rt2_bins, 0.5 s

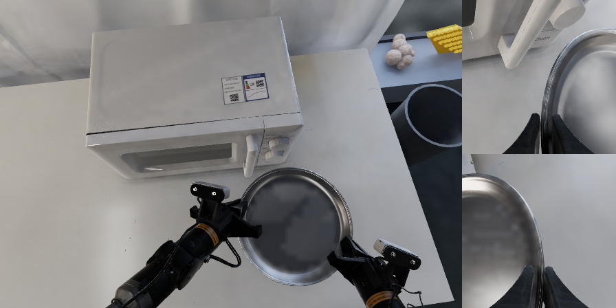R 208 -282 127, 73 0 -68, -38 -82 -42, 8. L 315 -61 125, 50 -58 -65, -40 -82 42, 8. Camera 200 -29 785, 34 -3 -94, -10 -100 0

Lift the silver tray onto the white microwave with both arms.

0 133 143 228 128 127 146 255 121 147 227 128 128 144 255
